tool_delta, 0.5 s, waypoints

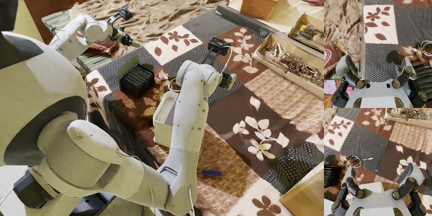R 204 620 622, 43 59 68, 84 0 -54, 126. L -141 702 941, 63 60 50, 62 1 -78, 126. Camera 839, 0 80 60, 100 0 0

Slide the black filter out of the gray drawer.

L510524479489486527499
